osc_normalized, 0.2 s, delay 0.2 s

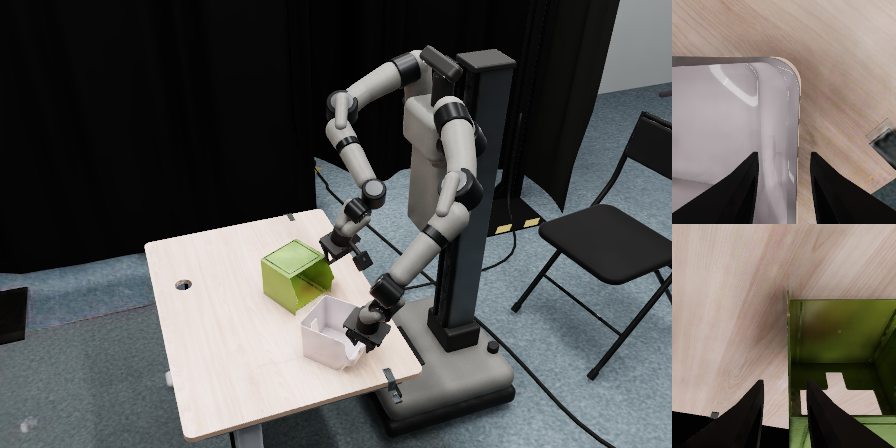R 349 112 126, 14 -32 -94, 91 41 0, 26. L 372 386 54, 2 -23 -97, -62 76 -19, 33. Camera 861 1486 1246, -29 -77 -56, -93 36 0

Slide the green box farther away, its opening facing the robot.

[0.004, -0.015, -0.056, -0.002, 0.003, -0.002, 0.40, 0.000, 0.000, 0.000, 0.000, 0.000, 0.000, 0.24]
